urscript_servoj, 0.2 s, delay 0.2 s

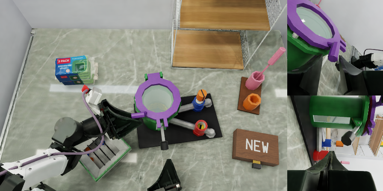R joints 98 107 18 69 77 -71, 138 -49 93, 94 35 -7, 6 5 100, 0. L joints -26 80 17 69 38 -46, 250 52 185, 45 -89 8, -68 -29 68, 30. Camera 6 -4 869, 43 5 -90, 5 -100 -3
servoj([1.7075, 1.8724, 0.3176, 1.1987, 1.3445, -1.2469]) # right
rq_move(255) # right
servoj([-0.4551, 1.3971, 0.2963, 1.2024, 0.6667, -0.8087]) # left
rq_move(164) # left

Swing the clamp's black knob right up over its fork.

servoj([1.6497, 1.9169, 0.3192, 1.3100, 1.2919, -1.3199]) # right
servoj([-0.4037, 1.3569, 0.2697, 1.2602, 0.7480, -0.8171]) # left
rq_move(160) # left
